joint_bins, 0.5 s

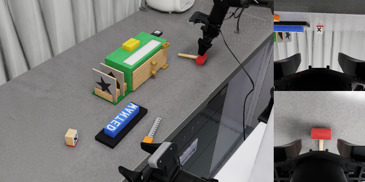R joints -8 95 -74 4 63 -24, 348 -341 74, 21 0 -98, -23 97 -5, 84. L joints 0 0 1 7 12 -9, 184 303 105, 99 2 -14, -2 100 -3, 89. Camera -188 752 806, 49 -60 -63, -78 -63 0

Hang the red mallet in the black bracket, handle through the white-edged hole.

128 128 128 128 128 128 243 128 128 128 128 128 128 255
